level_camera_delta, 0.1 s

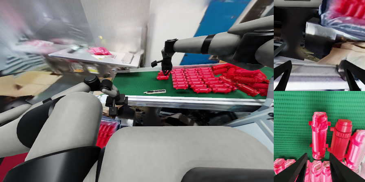R 230 342 530, 18 98 4, 13 -6 99, 38. L -122 451 289, 3 100 0, -100 3 -3, 89. Base. Camera 428, 0 72 69, 100 0 0

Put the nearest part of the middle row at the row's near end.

R555487481501498494501 B500500501
